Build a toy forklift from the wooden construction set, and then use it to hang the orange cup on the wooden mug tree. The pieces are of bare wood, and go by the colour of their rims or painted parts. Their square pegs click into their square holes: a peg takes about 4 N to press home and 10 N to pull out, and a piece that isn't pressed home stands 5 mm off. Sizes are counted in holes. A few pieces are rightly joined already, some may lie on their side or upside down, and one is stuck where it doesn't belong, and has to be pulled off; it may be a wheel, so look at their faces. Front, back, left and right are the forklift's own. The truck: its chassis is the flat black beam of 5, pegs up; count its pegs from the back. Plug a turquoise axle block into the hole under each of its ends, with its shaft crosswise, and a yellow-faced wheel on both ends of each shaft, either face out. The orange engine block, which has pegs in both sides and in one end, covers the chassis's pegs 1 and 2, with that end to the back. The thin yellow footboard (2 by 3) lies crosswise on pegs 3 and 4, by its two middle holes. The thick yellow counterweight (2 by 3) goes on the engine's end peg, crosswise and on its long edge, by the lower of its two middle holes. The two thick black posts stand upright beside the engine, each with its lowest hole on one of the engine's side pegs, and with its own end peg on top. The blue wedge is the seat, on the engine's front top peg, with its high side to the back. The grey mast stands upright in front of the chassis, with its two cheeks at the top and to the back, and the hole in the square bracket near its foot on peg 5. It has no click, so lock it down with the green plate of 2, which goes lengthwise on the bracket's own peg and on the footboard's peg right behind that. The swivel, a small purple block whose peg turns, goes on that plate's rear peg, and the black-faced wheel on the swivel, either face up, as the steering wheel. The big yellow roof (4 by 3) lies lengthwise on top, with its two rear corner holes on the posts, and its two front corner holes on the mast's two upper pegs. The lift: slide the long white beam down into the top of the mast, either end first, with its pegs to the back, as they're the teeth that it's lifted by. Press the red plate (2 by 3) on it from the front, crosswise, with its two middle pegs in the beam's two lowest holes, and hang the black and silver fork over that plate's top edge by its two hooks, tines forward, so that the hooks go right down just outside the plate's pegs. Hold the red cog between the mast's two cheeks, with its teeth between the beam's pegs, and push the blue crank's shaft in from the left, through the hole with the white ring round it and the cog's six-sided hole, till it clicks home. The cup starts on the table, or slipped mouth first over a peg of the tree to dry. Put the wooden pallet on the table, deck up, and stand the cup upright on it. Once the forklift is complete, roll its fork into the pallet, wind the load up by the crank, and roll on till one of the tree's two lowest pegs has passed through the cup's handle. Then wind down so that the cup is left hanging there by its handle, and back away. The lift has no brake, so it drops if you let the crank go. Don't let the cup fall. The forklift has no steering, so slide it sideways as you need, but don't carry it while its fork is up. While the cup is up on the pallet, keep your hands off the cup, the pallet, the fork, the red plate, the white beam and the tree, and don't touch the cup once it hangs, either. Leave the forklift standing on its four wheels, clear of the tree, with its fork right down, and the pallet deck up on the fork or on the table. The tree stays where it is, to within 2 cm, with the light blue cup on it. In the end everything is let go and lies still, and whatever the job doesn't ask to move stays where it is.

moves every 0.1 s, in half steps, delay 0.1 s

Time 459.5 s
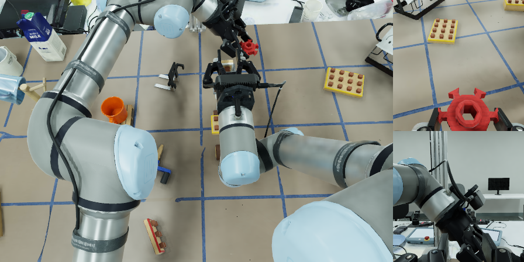C565 R515620360499500600600500501043 L534653390568571482475499403064

L456422512
L474454508
L486478506
L492488504
